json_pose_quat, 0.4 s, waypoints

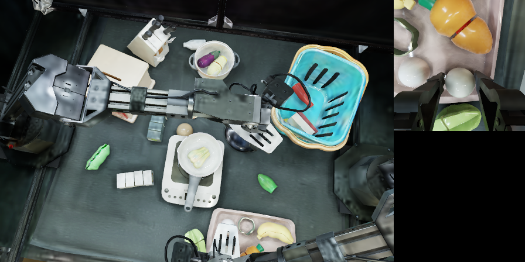R -233 -95 19, 1 -1 -100, -100 1 -1, 36. L 62 -103 101, 13 -13 -98, 58 82 -3, 45. Camera -116 -11 714, 26 4 -96, 15 -99 0
{"right": {"position": [-0.233, -0.095, 0.019], "rotation": [0.002, 0.704, -0.710, 0.009], "gripper": 0.036}, "left": {"position": [0.062, -0.103, 0.101], "rotation": [0.084, 0.299, 0.949, -0.044], "gripper": 0.045}}

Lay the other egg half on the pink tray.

{"right": {"position": [-0.233, -0.097, 0.021], "rotation": [0.006, 0.701, -0.714, 0.011], "gripper": 0.028}, "left": {"position": [0.081, -0.114, 0.084], "rotation": [0.098, 0.251, 0.962, -0.033], "gripper": 0.044}}
